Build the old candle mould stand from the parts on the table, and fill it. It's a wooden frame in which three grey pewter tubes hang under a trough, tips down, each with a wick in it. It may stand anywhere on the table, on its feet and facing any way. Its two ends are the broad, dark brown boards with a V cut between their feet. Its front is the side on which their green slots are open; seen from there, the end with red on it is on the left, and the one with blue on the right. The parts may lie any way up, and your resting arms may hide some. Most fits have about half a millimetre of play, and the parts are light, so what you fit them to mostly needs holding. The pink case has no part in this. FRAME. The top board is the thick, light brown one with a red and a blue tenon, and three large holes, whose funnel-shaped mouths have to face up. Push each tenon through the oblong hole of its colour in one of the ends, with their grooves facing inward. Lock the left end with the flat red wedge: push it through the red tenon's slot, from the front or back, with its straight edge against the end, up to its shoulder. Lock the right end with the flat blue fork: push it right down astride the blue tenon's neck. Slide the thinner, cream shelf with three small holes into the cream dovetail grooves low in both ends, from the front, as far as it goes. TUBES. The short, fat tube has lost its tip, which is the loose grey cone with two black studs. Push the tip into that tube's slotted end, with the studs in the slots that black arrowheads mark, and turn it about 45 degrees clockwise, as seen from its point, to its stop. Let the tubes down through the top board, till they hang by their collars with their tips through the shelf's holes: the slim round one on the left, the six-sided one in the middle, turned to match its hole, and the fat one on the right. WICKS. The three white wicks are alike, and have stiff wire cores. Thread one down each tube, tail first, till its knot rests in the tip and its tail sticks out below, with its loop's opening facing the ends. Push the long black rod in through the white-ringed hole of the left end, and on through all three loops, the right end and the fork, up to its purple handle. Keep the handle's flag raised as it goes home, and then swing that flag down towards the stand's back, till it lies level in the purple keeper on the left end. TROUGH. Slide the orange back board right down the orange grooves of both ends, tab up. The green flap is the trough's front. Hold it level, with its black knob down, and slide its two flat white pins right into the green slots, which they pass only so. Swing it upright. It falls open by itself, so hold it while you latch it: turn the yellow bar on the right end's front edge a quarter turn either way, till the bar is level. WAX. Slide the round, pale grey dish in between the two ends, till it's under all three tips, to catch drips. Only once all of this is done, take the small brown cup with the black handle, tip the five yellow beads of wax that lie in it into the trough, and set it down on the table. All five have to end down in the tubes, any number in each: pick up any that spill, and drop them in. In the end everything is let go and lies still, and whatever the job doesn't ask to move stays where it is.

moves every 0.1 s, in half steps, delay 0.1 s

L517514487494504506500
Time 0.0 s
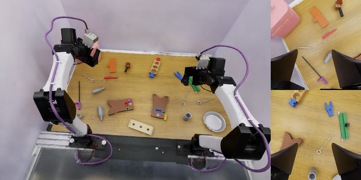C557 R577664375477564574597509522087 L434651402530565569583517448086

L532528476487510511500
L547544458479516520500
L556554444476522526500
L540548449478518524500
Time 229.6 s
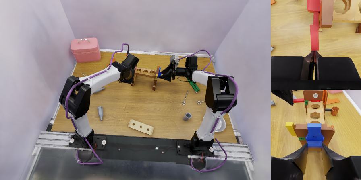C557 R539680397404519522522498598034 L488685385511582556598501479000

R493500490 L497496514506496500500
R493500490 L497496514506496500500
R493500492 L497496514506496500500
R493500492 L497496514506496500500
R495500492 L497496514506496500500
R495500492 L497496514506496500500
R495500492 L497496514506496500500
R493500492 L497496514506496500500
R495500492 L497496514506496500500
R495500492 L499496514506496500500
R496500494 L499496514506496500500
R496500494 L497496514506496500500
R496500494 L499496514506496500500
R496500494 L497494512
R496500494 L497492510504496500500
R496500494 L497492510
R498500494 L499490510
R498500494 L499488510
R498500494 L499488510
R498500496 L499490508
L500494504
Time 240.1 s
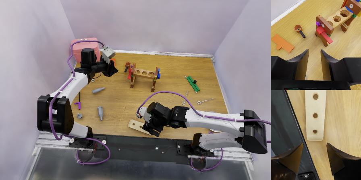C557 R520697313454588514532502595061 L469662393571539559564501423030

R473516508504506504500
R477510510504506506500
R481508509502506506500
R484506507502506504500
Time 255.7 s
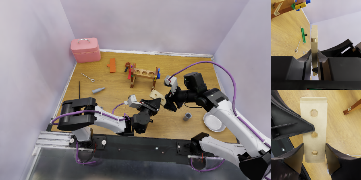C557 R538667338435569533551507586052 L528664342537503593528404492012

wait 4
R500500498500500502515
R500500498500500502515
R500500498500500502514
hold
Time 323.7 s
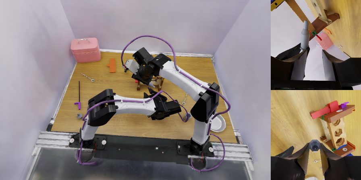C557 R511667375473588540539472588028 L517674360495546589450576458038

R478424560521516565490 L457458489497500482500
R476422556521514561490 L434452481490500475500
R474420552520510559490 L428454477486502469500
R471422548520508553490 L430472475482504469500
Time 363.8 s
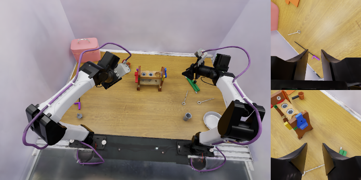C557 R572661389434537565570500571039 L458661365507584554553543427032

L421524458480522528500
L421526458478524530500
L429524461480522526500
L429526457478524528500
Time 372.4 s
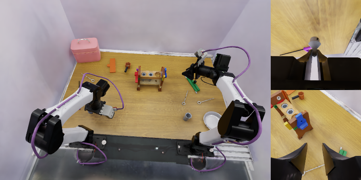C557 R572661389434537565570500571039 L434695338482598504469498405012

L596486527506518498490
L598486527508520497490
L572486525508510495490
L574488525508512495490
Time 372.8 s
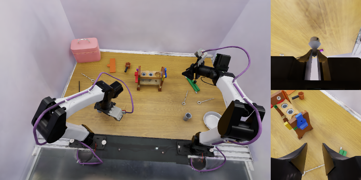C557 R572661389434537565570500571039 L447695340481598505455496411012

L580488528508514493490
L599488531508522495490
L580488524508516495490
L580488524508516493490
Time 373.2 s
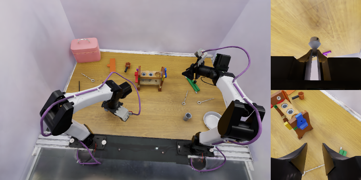C557 R572661389434537565570500571039 L458695342482598508445496416012

L584486526508518493490
L600486529506524494490
L582490520506520496490
L580490520506522496490
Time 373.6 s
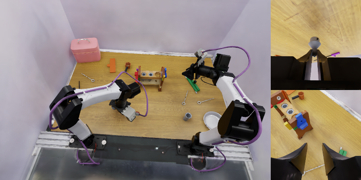C557 R572661389434537565570500571039 L469694345484598510437498422012

L580490522506524496490
L590488523506526496490
L584490522504524496490
L565502515504520496490
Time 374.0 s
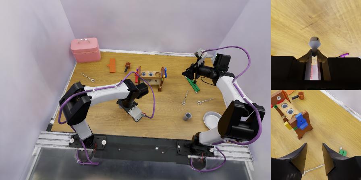C557 R572661389434537565570500571039 L479695347486598512429498429012

L551508514504516496490
L543514511504514496490
L541512511506512496490
L541510513506510494490
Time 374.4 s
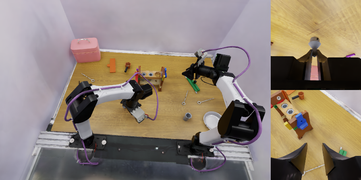C557 R572661389434537565570500571039 L484697348485598512425497434012

L539508511506508494490
L537508511506508494490
L537508509506508496490
L537506509506508496490
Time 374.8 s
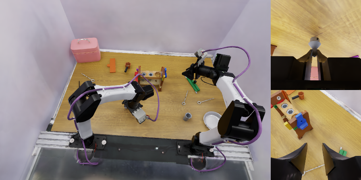C557 R572661389434537565570500571039 L486699348486598512423497436012

L533502508506506496490
L529498508506504496490
L525494508506504494490
L525492508504504494490
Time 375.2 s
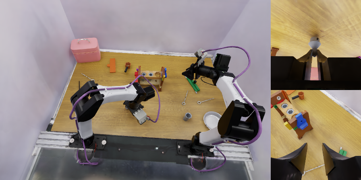C557 R572661389434537565570500571039 L488701348486598513422497438012

L523492508504504494490
L523492508504502496490
L521492509504502496490
L516494505
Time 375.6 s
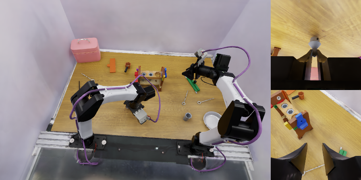C557 R572661389434537565570500571039 L489701349488598513421499438012

L506498502
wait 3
L498506502502488502490
L498512502502476502490
L500512502502472502490
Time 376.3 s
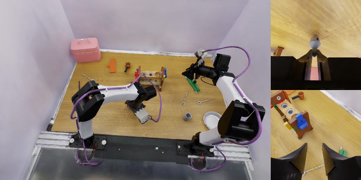C557 R572661389434537565570500571039 L491701349489598514421500438012

L498514500502476502490
L496514500502484502490
L494512500502488500490
L494510500502492500490
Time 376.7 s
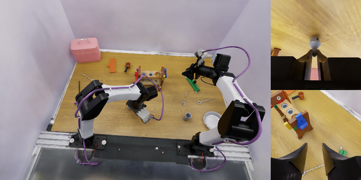C557 R572661389434537565570500571039 L491703349487598513426499432012

L494506500502492502490
L492506499502492502490
L490506497500494504490
L490504499500494502490
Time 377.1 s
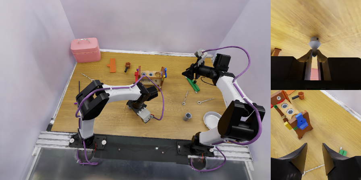C557 R572661389434537565570500571039 L492703350487598513427500432012

L490504499
L490504499
L490504499
L492504499
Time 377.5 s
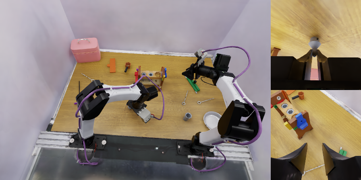C557 R572661389434537565570500571039 L491703350487598513428500430012

L494502498
L496502498
L496502498
L496502498
L496502498
L500500500
hold
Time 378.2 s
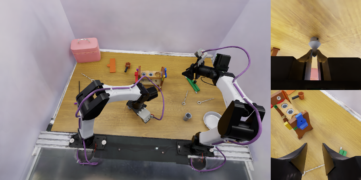C557 R572661389434537565570500571039 L491703349487598514429500430012

hold
hold
L500500500500500500519
L502500500500500500519
L502500500500500500518
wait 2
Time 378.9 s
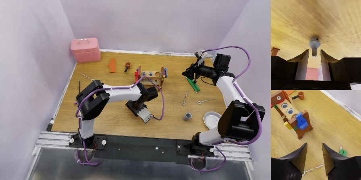C557 R572661389434537565570500571039 L491704349486598514429500430030

hold
L502498502
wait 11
L504484500
L506470498
L508458497
L504450496
L503440490498498498500
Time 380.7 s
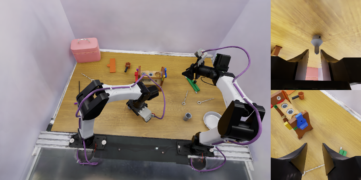C557 R572661389434537565570500571039 L493701350487598514429501430030

L509432485496498494500
L535436481487494481500
L556444476480490467500
L576454472471486458500
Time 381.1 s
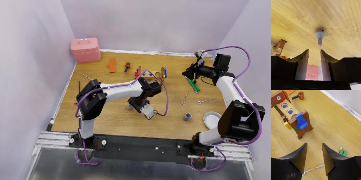C557 R572661389434537565570500571039 L496694351491599514430503428030

L584466468467486454500
L592470465463488455528
L592478467461488455528
L596482473459488455520
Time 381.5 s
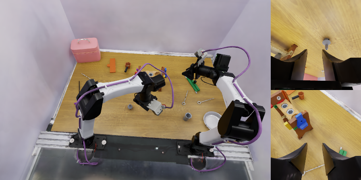C557 R572661389434537565570500571039 L509687348511599503435509424047

L600482475460488451500
L611480482462488447500
L617478485464488445500
L593480489473490456500
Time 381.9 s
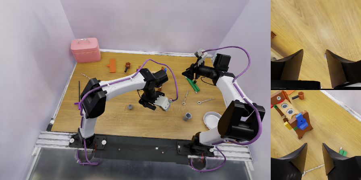C557 R572661389434537565570500571039 L519686345527596490441508419058

L596482493475490454500
L602480494474490452500
L588482498479492457500
L594488495477492456500
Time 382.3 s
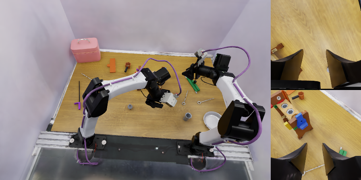C557 R572661389434537565570500571039 L532685344546587482449509415058

L600490493475492454500
L586490494477494460500
L589496489473496456500
L593500485471496454500
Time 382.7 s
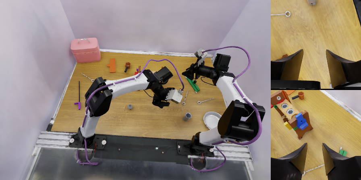C557 R572661389434537565570500571039 L543684344561577478455510411058

L599496479466498448500
L603490476466500444500
L598482469466504442500
L592474463466508442500
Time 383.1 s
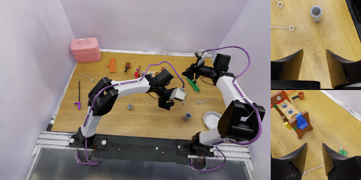C557 R572661389434537565570500571039 L554687343574562472462505408058

L568470471475510454500
L558474472483510463500
L548482470490512473500
L544492467494512478500
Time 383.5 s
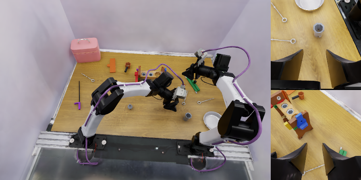C557 R572661389434537565570500571039 L562687341583545468464500407058

L536502467495512482500
L530502472495510486500
L526496478497508486500
L524494478497508486500
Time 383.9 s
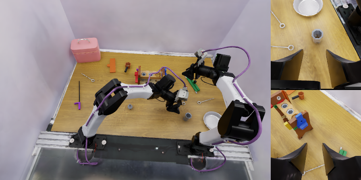C557 R572661389434537565570500571039 L567689339584542466463499407058

L524494478499510486500
L524496478499510486500
L521494482499510488500
L517488485499508488500
